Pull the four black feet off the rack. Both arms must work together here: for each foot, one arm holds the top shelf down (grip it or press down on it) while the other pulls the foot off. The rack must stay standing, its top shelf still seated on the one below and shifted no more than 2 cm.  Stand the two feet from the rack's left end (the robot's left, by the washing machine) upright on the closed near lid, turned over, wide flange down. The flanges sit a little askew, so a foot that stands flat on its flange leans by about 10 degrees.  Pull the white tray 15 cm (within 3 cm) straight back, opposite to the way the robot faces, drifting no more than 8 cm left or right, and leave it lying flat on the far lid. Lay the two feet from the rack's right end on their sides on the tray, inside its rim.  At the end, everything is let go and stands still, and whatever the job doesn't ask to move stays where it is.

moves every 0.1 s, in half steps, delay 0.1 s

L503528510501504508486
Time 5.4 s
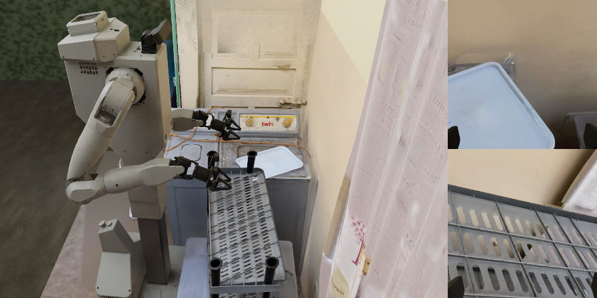C534 R510776590593535490501470404089e353780592 L525791715593536491490500400089e366782723

L508558519502508516485
L506550517501508514492
L510544519501508514480
L510552517502510516480
L510562521504510518490
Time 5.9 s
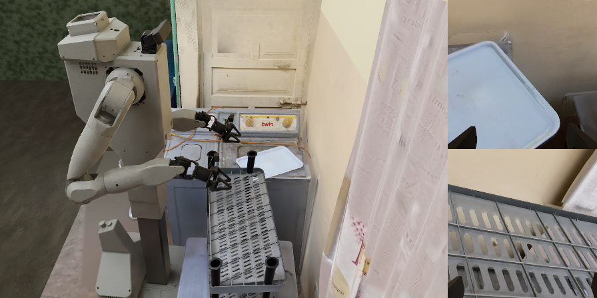C534 R510776590593535490501470404089e353780592 L525803718587546486484499401058e369783729

L509564527506510517480
L511566525504512520480
L512562523504512518489
L513560527506510517490
L511564527506512517490
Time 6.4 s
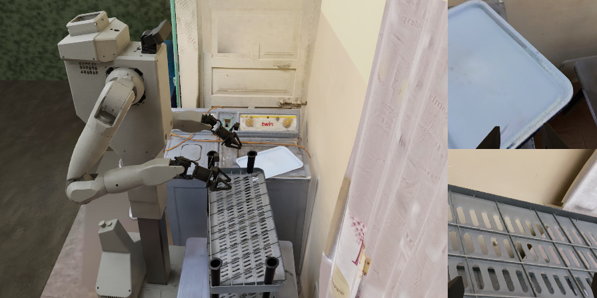C534 R510776590593535490501470404089e353780592 L527820723577561480475500403028e376784739

L510562523506512517494
L510562523508512517491
L510562523508512515491
L510556523508512515495
L508536519507508509500e530494537
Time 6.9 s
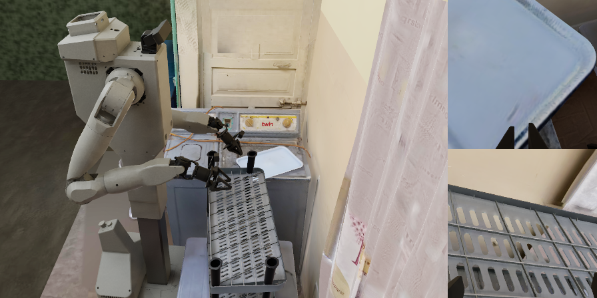C534 R510776590593535490501470404089e353780592 L528836729565572476465500406010e385784749

L509526513507506507490
L507526509505508508490
L507528511505506508500
L505522514505504506500
L505518510504504504500
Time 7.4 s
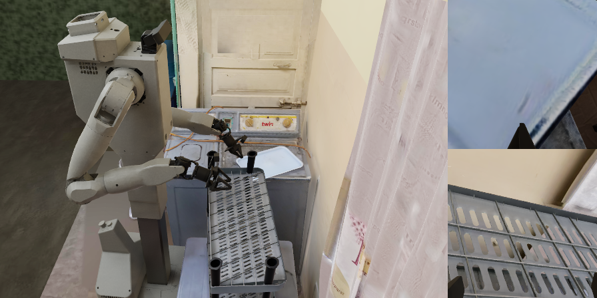C534 R510776590593535490501470404089e353780592 L529843732558578476460502408000e391783756

L502516504502506504500
L504514504502504504500
L505512508502504504500
L507510505
L504510504502502502500
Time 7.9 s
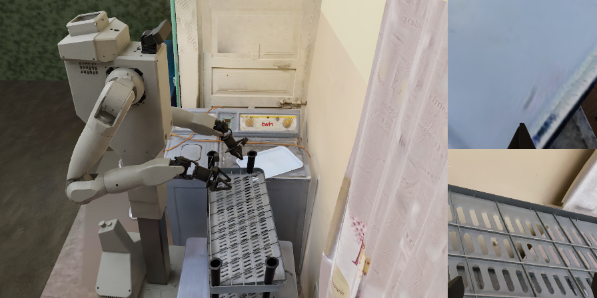C534 R510776590593535490501470404089e353780592 L529848733555580476457502410000e393782758

L502506502
Le507498507
Le505498508
hold
L504498502
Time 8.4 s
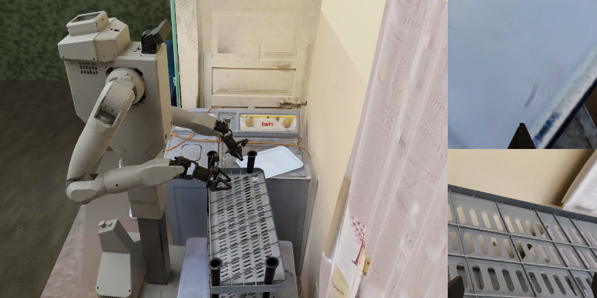C534 R510776590593535490501470404089e353780592 L529849734554581476456502410000e394782760

L504498500
hold
hold
hold
hold
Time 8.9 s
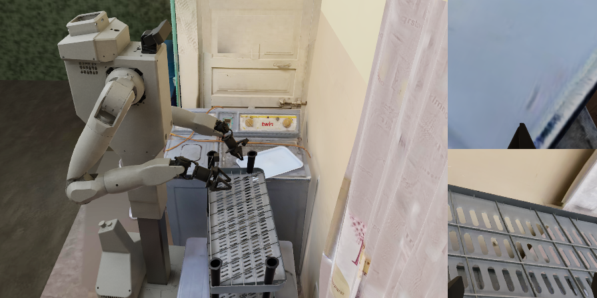C534 R510776590593535490501470404089e353780592 L530849734554581476457502410000e395782760

L500520500
L500540500
L494546501
L490538497
L476522497
L464510498
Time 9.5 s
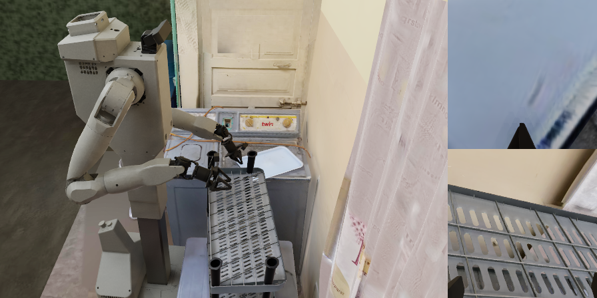C534 R510776590593535490501470404089e353780592 L529856734554581476457502410000e394782759

L439506496
L421508496
L429510495
L429512495
L421512496
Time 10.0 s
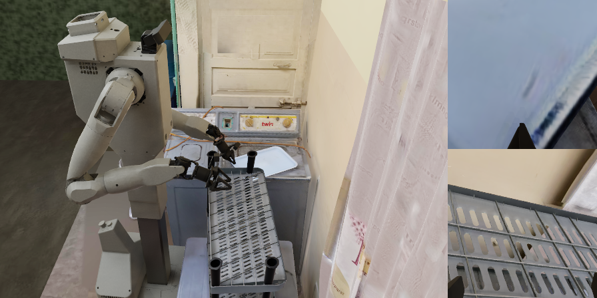C534 R510776590593535490501470404089e353780592 L518855733556580476456504410000e384780759

L423512496
L419514494
L417512495
L423512496
L423514496
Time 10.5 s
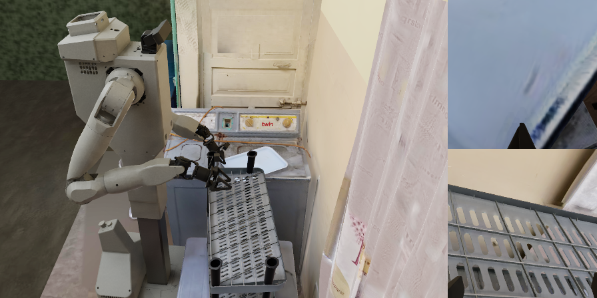C534 R510776590593535490501470404089e353780592 L503855732556579476457504410000e371775759

L423512498
L425512498
L433514497
L460496498
L478478500
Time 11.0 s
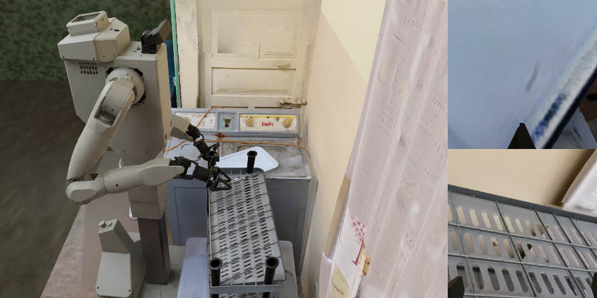C534 R510776590593535490501470404089e353780592 L489855732556580476456503410000e360770759

L494450501
L504426502
L504450500
L498484500
L492506499
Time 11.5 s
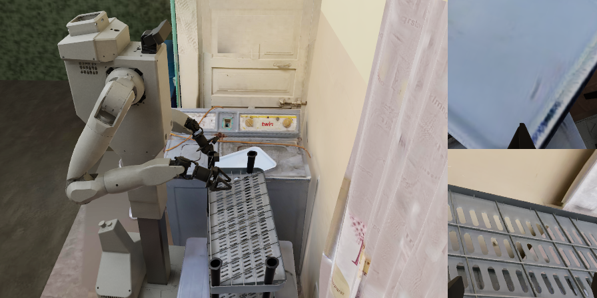C534 R510776590593535490501470404089e353780592 L489844732555580477457504410000e357767761

L494504497
L494502497
L496502498
hold
hold
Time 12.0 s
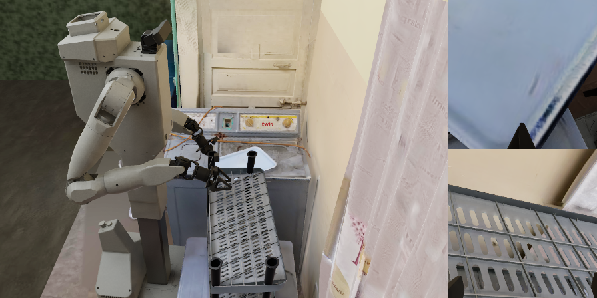C534 R510776590593535490501470404089e353780592 L488845732555580476456503410000e356766761

hold
R500502502500498502500 L507490489509508491514
R499502506500494504500 L514480480518514480509
R497504508501490506495 L517472474523518473514
R497504508499490506495 L520470478523516471506
R499502506499490506492 L520470478523518471513
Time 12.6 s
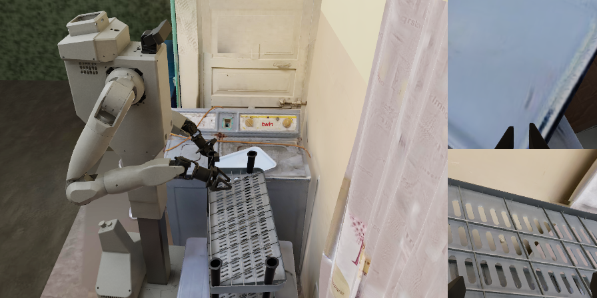C534 R510777592592538494506471404086e354780589 L490842728562576481450519415013e356765763

R499504510501486508495 L517470474523518471510
R499502510501484508492 L517470474525518471514
R499500508499486508495 L517470474523518469510
R497502512499486508492 L517470472523518469514
R497502512499484508495 L517470474523518469510
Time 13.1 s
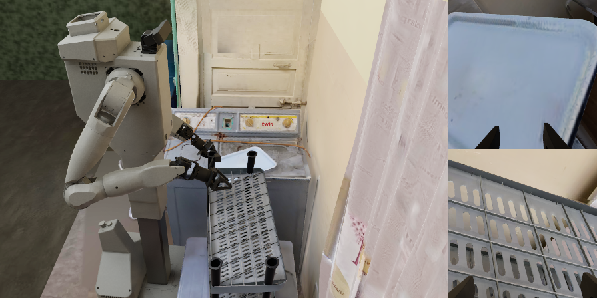C534 R509779594589544505519472406073e355778581 L494835721577562484447549431033e357763767

R497504512499484508492 L517470470523518469514
R499502510499484508495 L521470472523518469509
R499502510499484510492 L521470472521518470514
R499504508499484510495 L519470470521518470510
R499502508499484508492 L519470468521518468513
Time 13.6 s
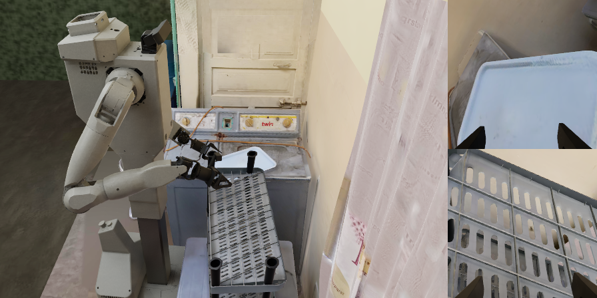C534 R508780598584551517534475409060e358776572 L497828713588543481454574451054e360763771

R499504508499484508495 L516470464521518468509e535504523
R499506508499486510492 L516468464521518468506e537504522
R499506508499486510495 L518468464521520468500
R499504510499484508492 L519468466519518466500
R497508510499484510495 L514468458517518466500
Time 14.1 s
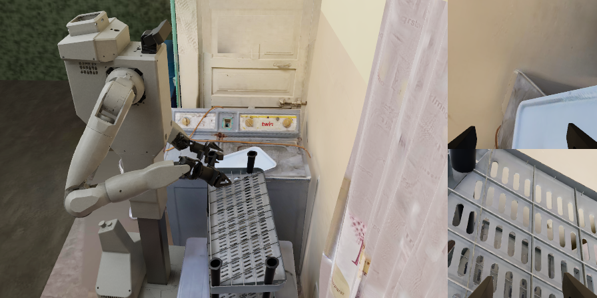C534 R507781601577557528547478415047e362773562 L500820703594522473471592472065e367764775

R497508508499484510492 L509470455517520466500
R499506508499484510495 L509470453515520466500
R499504510499484508492 L511470455515520466500
R499504510499484508495 L509470451513522467500
R499506508499486510492 L505468449512522465500
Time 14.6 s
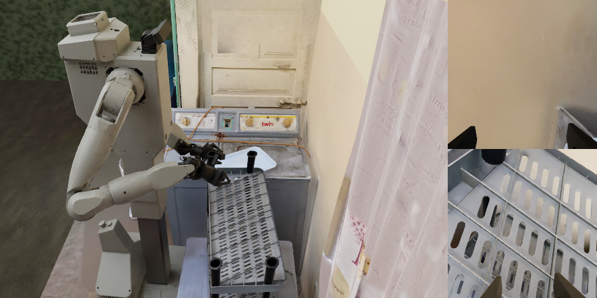C534 R506782604567563538560483422035e368770553 L501813691591499458495599488065e374767775

R499506506499486510495 L503470453512520465500
R501504508499484508492e535474452 L503470455512518465500
R499504508499484508495e535472450 L502472458512518465500
R501504506497484508492 L502472462514518464500
R501504506497484508495 L500472464514518464500
